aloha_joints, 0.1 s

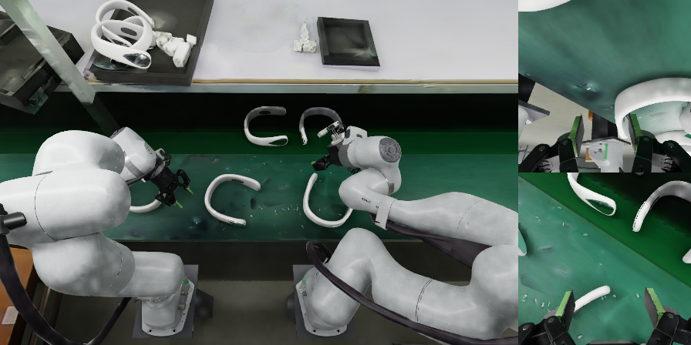R joints -125 47 98 -161 -59 159 -11, 440 -285 180, 43 32 -85, 61 -80 1, 88. L joints -1 -3 9 -155 -30 125 -26, 305 235 96, -29 -45 -84, 85 -53 -1, 58. Camera -102 -48 1116, 46 0 -89, 0 -100 0
[-0.011, -0.052, 0.156, -2.703, -0.521, 2.179, -0.453, 0.67, -2.174, 0.815, 1.714, -2.810, -1.023, 2.779, -0.197, 1.00]

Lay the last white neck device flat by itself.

[-0.056, -0.021, 0.115, -2.687, -0.559, 2.183, -0.449, 0.66, -2.174, 0.815, 1.714, -2.810, -1.023, 2.779, -0.197, 1.00]
